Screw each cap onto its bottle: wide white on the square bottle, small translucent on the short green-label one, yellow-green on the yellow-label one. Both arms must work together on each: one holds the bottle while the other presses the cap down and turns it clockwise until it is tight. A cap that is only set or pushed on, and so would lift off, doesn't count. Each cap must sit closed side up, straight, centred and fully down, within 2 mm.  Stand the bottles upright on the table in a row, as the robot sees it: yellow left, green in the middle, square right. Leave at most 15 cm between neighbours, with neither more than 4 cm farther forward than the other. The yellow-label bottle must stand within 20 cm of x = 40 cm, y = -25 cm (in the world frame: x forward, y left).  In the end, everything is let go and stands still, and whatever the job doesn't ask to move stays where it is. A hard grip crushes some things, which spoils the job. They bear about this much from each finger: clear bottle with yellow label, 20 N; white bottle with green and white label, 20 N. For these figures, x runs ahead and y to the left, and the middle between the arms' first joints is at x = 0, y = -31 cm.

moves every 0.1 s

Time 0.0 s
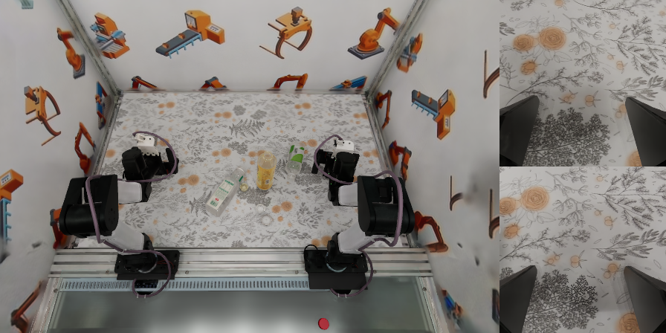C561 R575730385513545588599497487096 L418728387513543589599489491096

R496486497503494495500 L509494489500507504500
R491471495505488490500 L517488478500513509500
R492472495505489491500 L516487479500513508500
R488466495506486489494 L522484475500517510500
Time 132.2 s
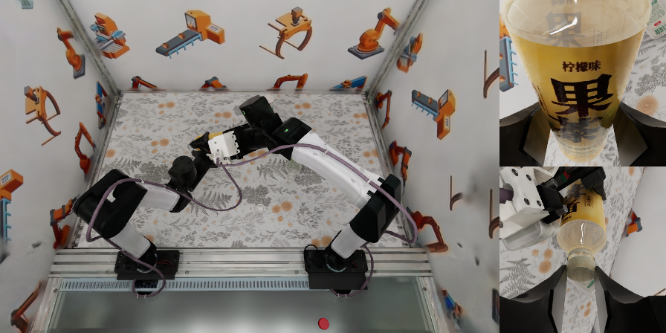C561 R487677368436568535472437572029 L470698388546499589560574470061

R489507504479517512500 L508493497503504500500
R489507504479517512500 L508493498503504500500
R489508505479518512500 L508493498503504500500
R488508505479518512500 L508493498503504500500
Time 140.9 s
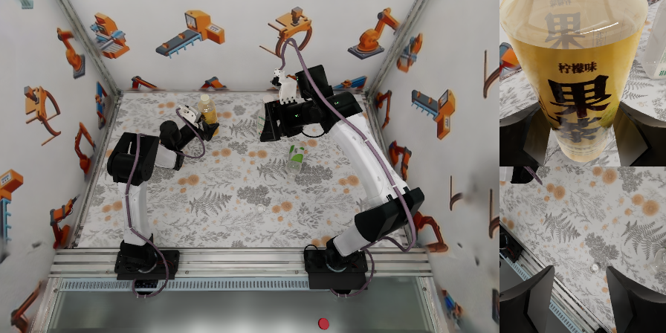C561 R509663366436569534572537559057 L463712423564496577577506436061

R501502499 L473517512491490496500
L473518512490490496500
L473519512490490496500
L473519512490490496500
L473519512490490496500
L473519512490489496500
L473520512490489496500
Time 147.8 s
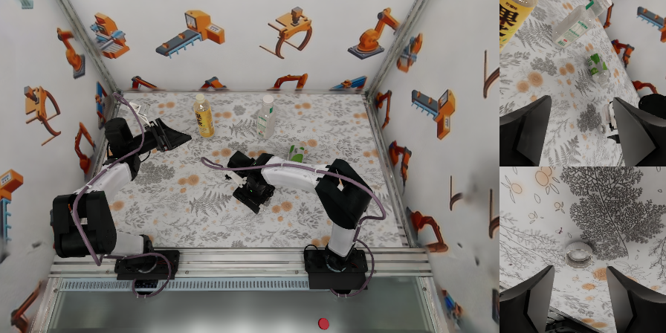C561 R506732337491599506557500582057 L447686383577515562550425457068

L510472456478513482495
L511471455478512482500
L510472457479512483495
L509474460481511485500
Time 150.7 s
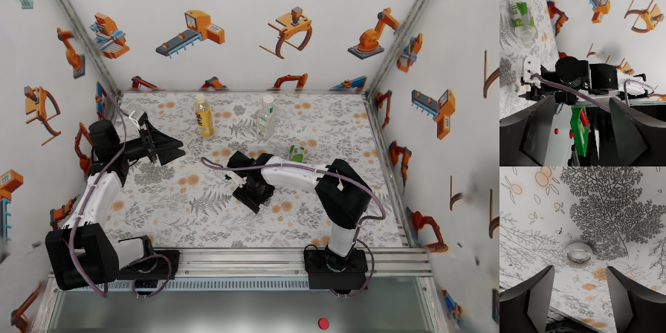C561 R506732337491599506557500582057 L451670361591508541514402488061

L501505497
L501505498
L501505498
L501505498
L501505498
L501505498
L501505498
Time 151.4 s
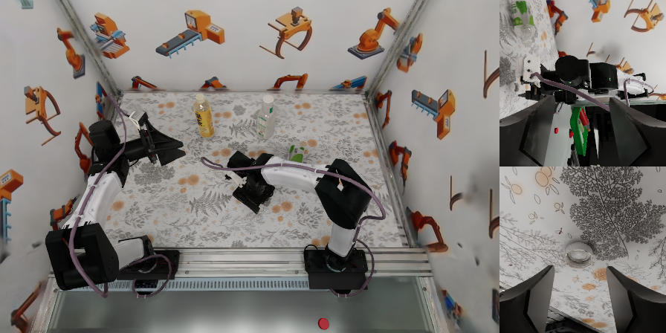C561 R506732337491599506557500582057 L451670361591508541514402489061

L500504498
L500502499
hold
hold
R500505499499500498500
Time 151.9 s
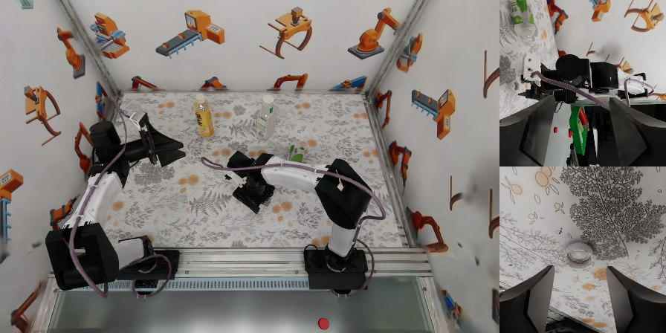C561 R506732337491599506557500582057 L451671361591508541514402489061

R499510499498500497500
R499512499498500497500
R500511499498500497500
R500508500499500498495
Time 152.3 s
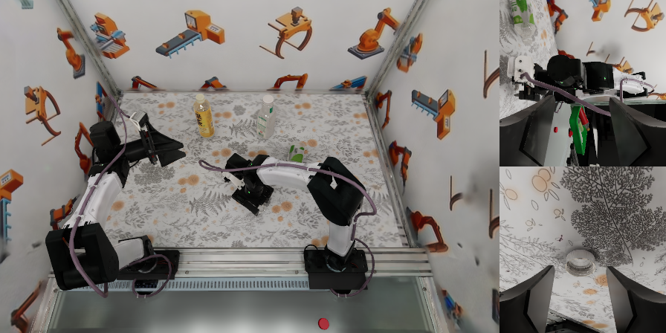C561 R506735337495600503557500582056 L451671361591508541514402489061

R499508501499500498495
R499509501499500498493
R499509501499500498495
R500506501
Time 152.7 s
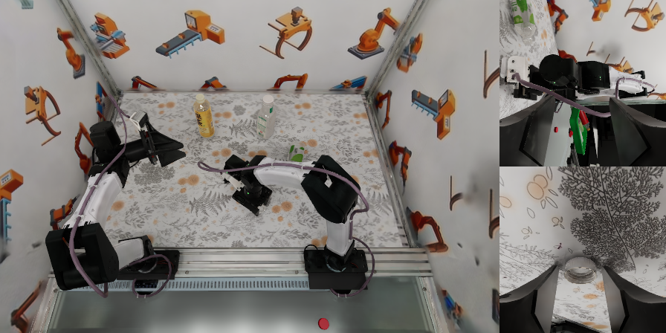C561 R506738337498600502557500582048 L451671361591508541514402489061

R499503501
R499501502
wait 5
R500501501500500500495
R500501500500500500495
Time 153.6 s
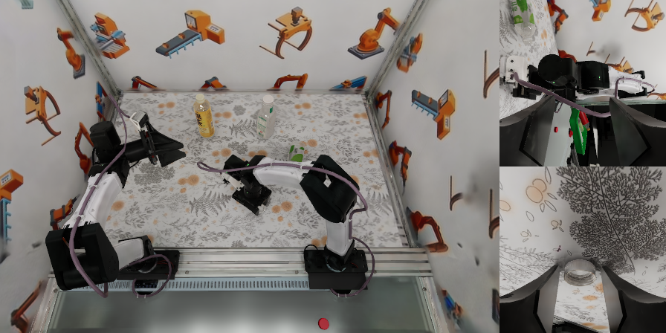C561 R505738337498600502557500582045 L451671361591508541514402489061

R500501500500500500492
R500501499499500500492
R500501499499500500492
R500501499499500500492
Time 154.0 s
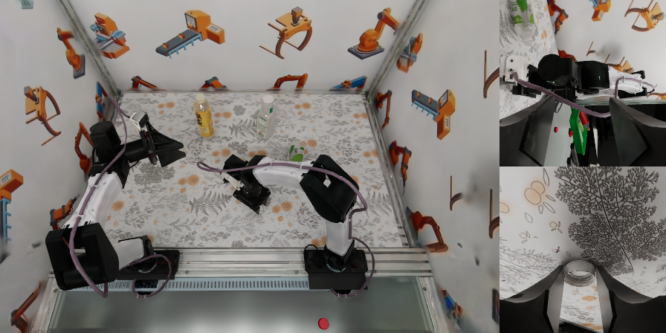C561 R505738337498600503557499582033 L451671361591508541514402489061

R500501498499500500492
R500501498499500500492
R500501498499500500495
R500501498499500500495
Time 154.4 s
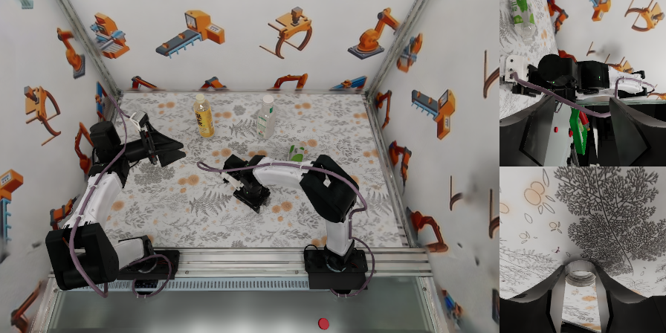C561 R505738337498600503557499582031 L451671361591508541514402489061

R500486498499499501506
R500471498499499502500
R499466499
R502458497500498506500
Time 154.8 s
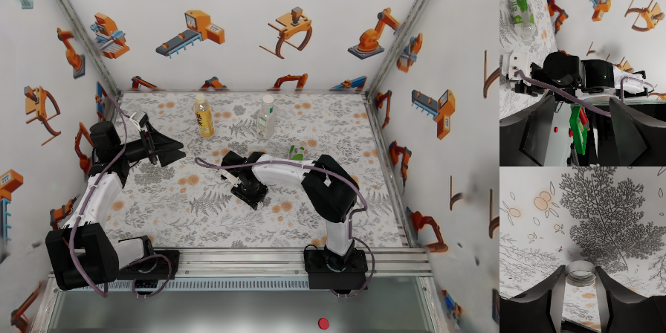C561 R503734339496600505557499582031 L451671361591508541514402489061

R504452495501496509500
R503451496503494515500
R499454496504491520500
R499460497504490523500
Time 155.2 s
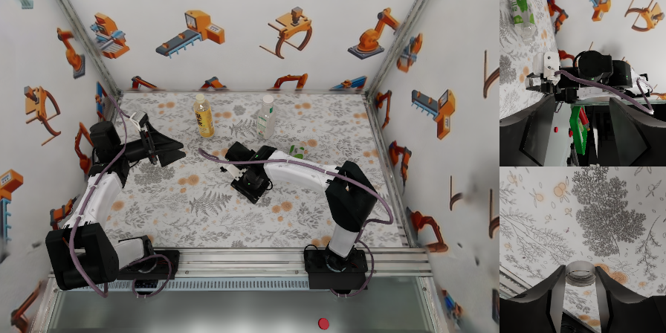C561 R501721340481598510553501585031 L451671361591508541514402489061

R499468497504489524500
R496473498505489523500 L515503495498503498500
R491475500505489523500 L529505491496507496500
R490476500505490522500 L536504489496508496500
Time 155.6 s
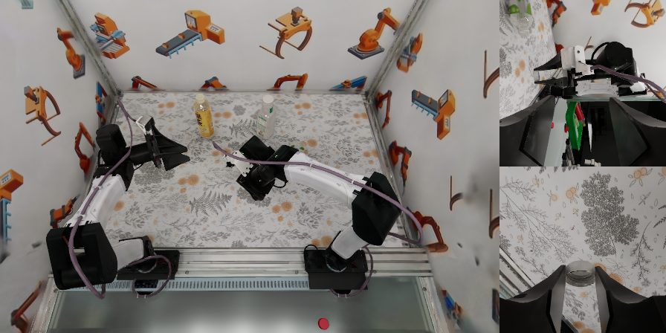C561 R502713340463592513546507588031 L456674358593508535511401494061

R490476501506490522500 L539499491497508495505
R490475501506490523500 L539498495498506495505
R490475500506491522500 L537499497498504495500
R488472501507490524500 L538500500497504495500
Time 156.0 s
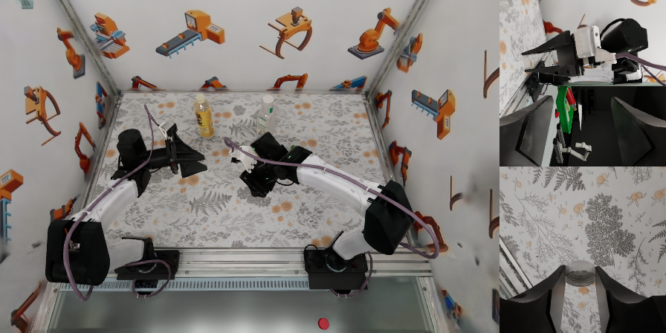C561 R500707341447584514540510591031 L469676352597506523506400498065

R487469501508489526500 L540499502497505495500
R489473500508490522500 L532497504499503496500
R488469501509489524500 L531496506500504497500
R486466501510488527500 L532493508501505497500
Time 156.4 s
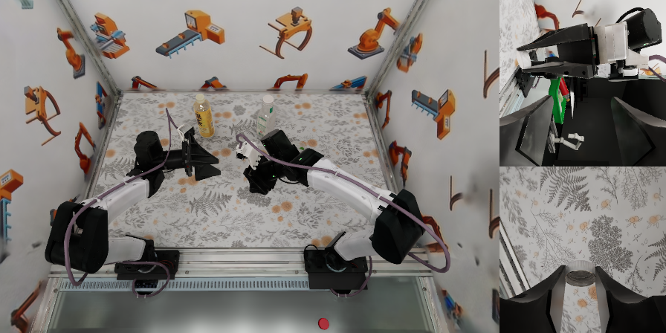C561 R498701342433572515533512594031 L479678349599504513504400504065

R487463502511488530500 L526492509501504498500
R486458502512487531500 L517488511503500498500
R484455501513486532500 L507485511506497497500
R484453500514485533500 L506486511506497498500
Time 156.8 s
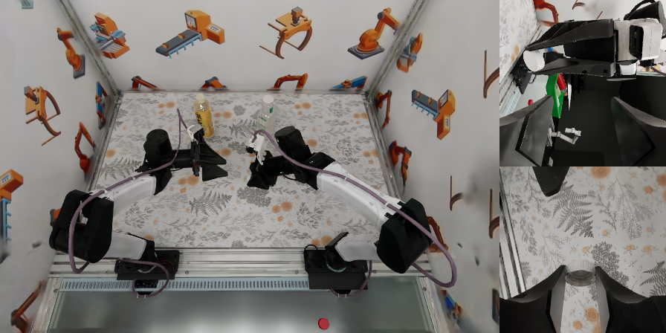C561 R496694345416553514524513596031 L483679349600504508504400506065

R486453499514486533500 L506487510505497498500
R487452498514486533500 L505488510505497498500
R488451497514486531500 L505488510504497498500
R490452496514487529500 L505488509504497498500
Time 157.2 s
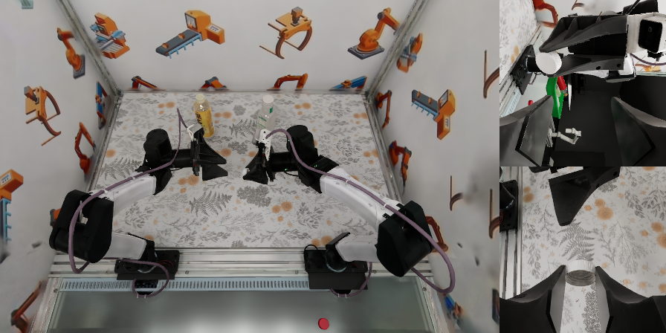C561 R493686347405529510514510599031 L483678349600504508504400505065

R493456495513488525500 L505488509504497498500
R496467493511491519500 L505488509505497498500
R498474493509492515500 L505488509505497498500
R499480493507493513500 L505489509505497498500
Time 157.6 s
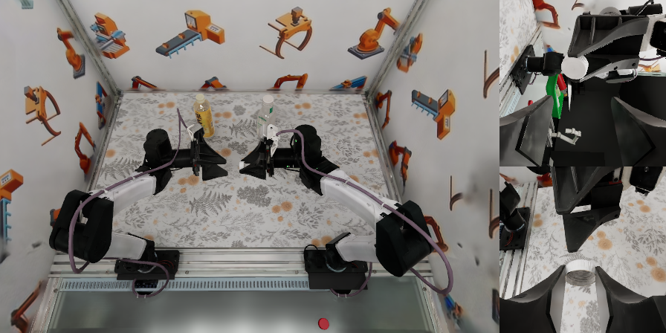C561 R491677347401512506507504600031 L483678350600504508504400506065

R500483495506493512500 L505488509505497498500
R501485495506494512500 L505488509505497498500
R501485495506494511500 L505489509504497498500
R502485494507494511500 L505489509504497498500
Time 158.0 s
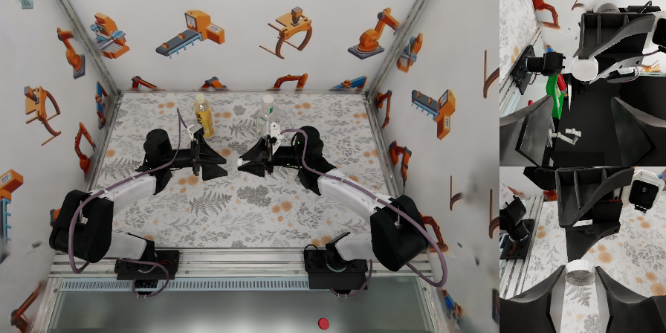C561 R489674348400502503503503600031 L483678350600504508504400505065

R503487494506495509500 L505488509504497498500
R505492493505496506500 L505489509505498498500
R505495493504497504500 L505489509505498498500
R505497493504497503500 L505489509505498498500
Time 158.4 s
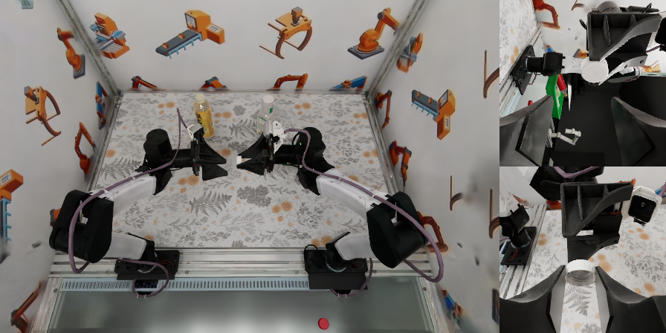C561 R489671348400497501501500600031 L483678350600504509504400506065

R505499494503498502500 L505489509504497498500
R505501494503498501500 L505489510505497498500
R506502494502498501500 L505490508504498498500
R506502494 L505491507503498499500
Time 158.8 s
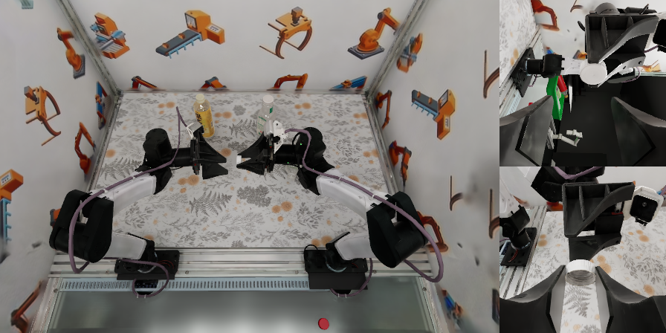C561 R489671347400497501501500600031 L484677350600503509503400504065

R506502494502498501500 L505492506503498499500
R505502494502498501500 L505493506502498499500
R505502495503498501500 L504494505
R505502495503498501500 L504494505
R505502495503498501500 L504494505
R506502495503499501500 L504494505
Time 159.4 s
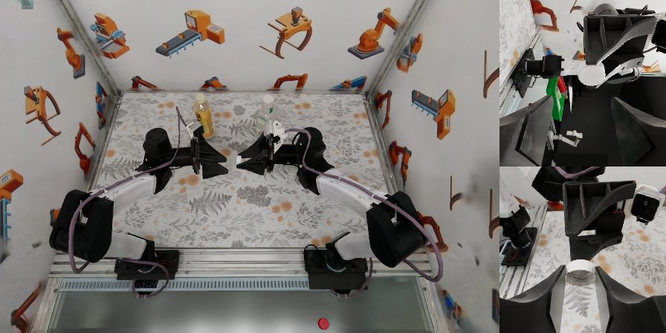C561 R489671347400497501501500600031 L484677351599503510503400503065

R506501495503499501500 L504494505
R505500495 L504494505
R504498495503499501500 L503496504
R504498495503499501500 L501498503
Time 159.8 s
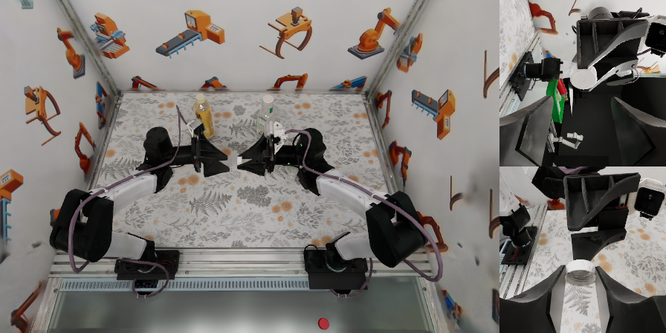C561 R490672347400497501501500600031 L485676352599503511502400502065

R504498495503499501500
R504498495503499501500
R504498495503499501500
R504497496503499501500
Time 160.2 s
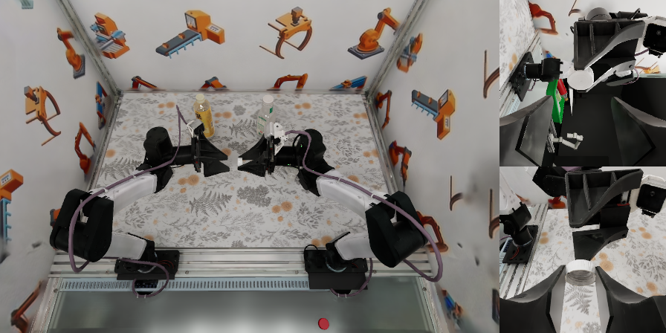C561 R490673347400497500500501600031 L485676352599503511502400502065

R503495497503499501500
R502494498503499501500
R501495498
R501495498
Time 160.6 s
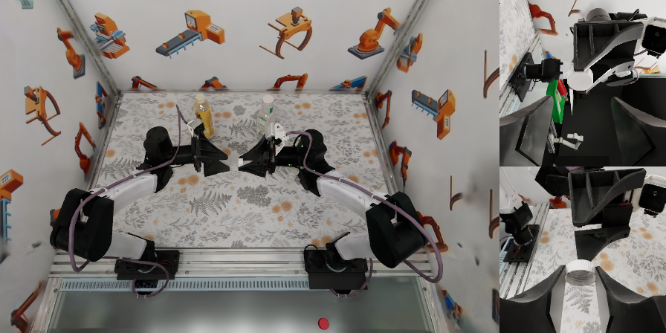C561 R490673346400497499499500600031 L485676352599502511502400502065

R501495499
R501495499
R501494499 L508502500499503500500
R501495499 L514504500499505500500
R501495499 L514504499499505501500
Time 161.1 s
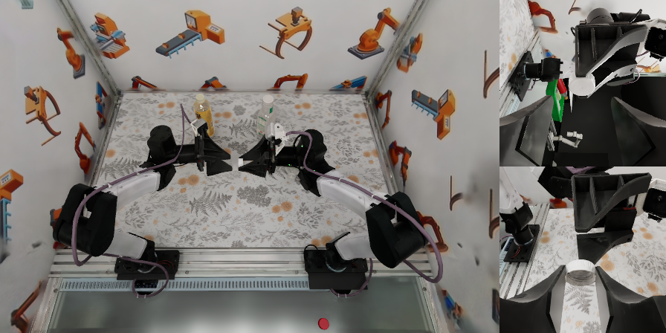C561 R490673346400497499499500600031 L487676352600503508502400503065

R501494499 L512503498499504501500
R501495499 L510501499499504500500
R501495499 L510504499498504501500
R501495499 L508505499498503501500
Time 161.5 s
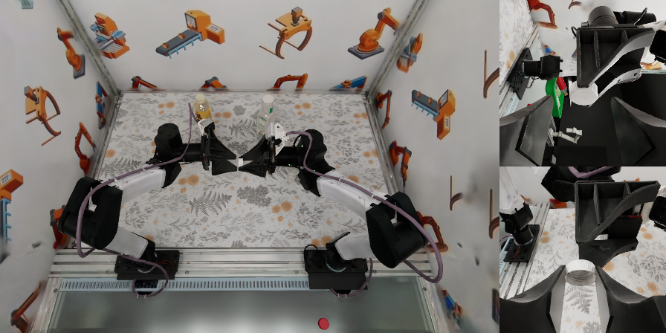C561 R490673346400497499499500600031 L491677353600503504503400503065

R501495499 L507503498499503501500
R501494499 L508503498499503500500
R501495499 L509504498499503501500
R501496500 L507504498498503501500
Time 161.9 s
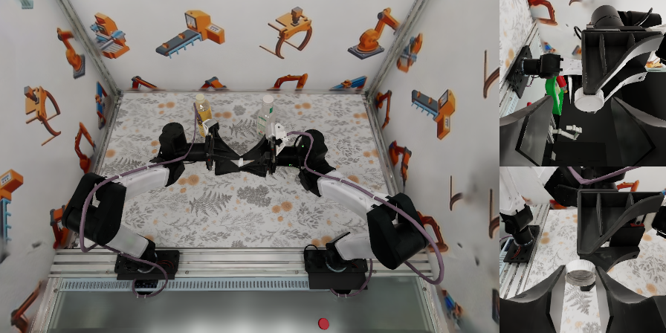C561 R490672346400497499499499600031 L493677352600503501503400504065

R500498500 L504502499
L502502499
L501503498
L500504498
L500504498
L500503498
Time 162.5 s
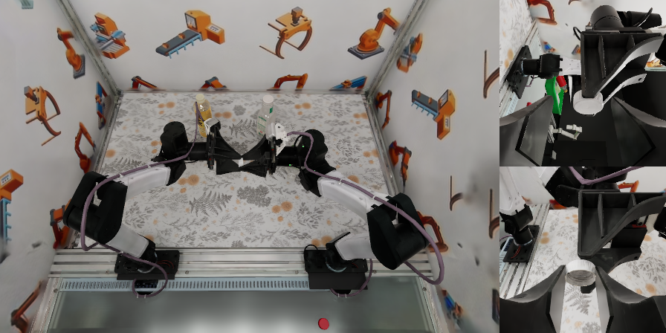C561 R491672346400496499499499600031 L494677353600503501503400503065

L500503498
L500503498
L500503498
L500503498
L500503498
L500503498
L500503498
L501503499
L500503499
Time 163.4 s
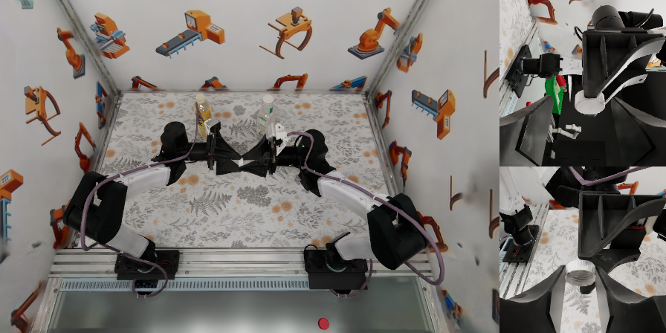C561 R491672346400496499499498600031 L494677352600503501503400505065

L500502499
L500502499
L500502499
L500502499
L500502499
L500502499
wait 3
L500500499501500500500
L501499498
L501498497502501499500
L501496497
L500496498
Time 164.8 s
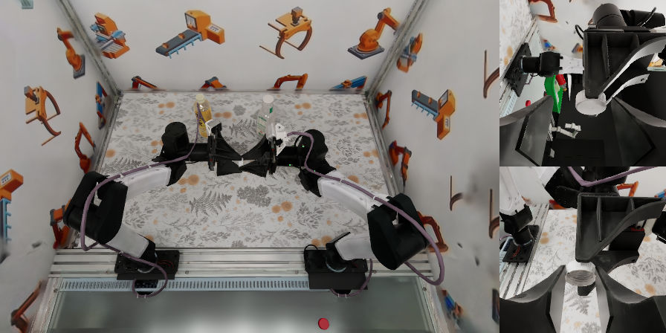C561 R491672346400496499499498600031 L495678352600504500504400505065

L500497499
L500497499
L500497499
L500497499
L499497499
L499497500
L499497500
L499497500
L499497500
L499497500
L499497500
L499497500
L499497500
L499498500
L499498500
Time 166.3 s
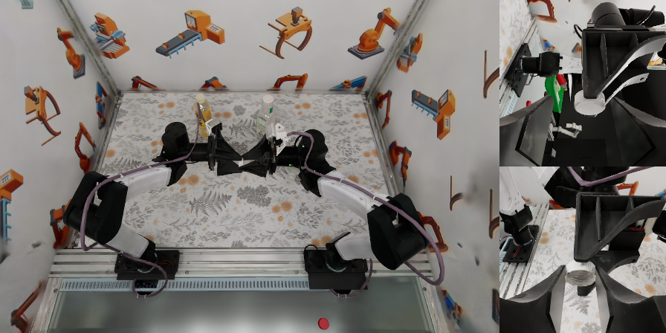C561 R491672346400496499499498600031 L495677352600503500503400504065

hold
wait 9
L499499499501500499500
hold
hold
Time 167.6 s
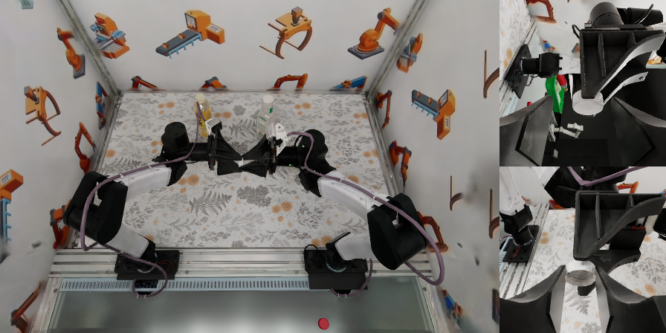C561 R491672346400496499499498600031 L495677352600502500502400502065

hold
L500501498
L500502498
L499502499
L499502499
L499502499
L500502498
L500502498
L500502498
L499502499
L499502499
L499502499
L500502498
L500502498
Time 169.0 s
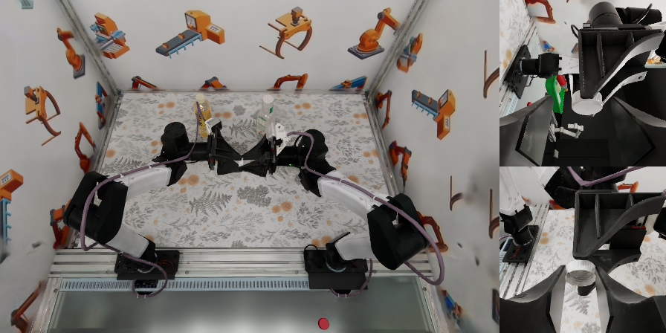C561 R491671346400496499499498600031 L495676352600502500502400502065

L500502499
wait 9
L499501500500500500493
L499501500500500500493
L500500499500500500486
L500499499500500500486
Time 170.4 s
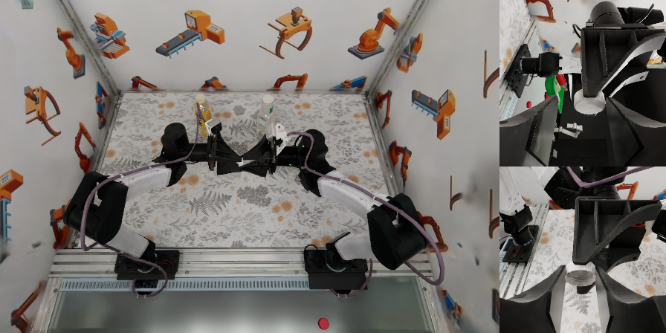C561 R491671346400496499499498600031 L495677351600502500502400503050

L500499499500500500486
L500500500500500500486
L500502500500500501486
L500504501500500501486
